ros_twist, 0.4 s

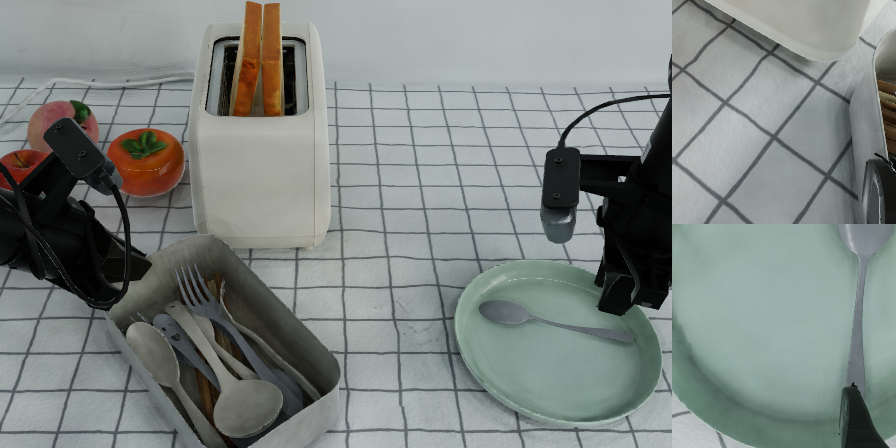R 418 -223 66, 2 6 -100, 96 -27 0, 22. L 452 199 56, 41 -53 -74, -79 -62 1, 2. Camera 12 30 520, 73 -2 -68, -1 -100 2

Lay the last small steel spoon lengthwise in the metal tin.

right_twist: {linear: {x: -0.005, y: 0.001, z: -0.061}, angular: {x: 0.00, y: 0.01, z: 0.00}}
right_gripper: {position: 0.024}
left_twist: {linear: {x: 0.000, y: 0.000, z: 0.000}, angular: {x: 0.00, y: 0.00, z: 0.00}}
left_gripper: {position: 0.000}
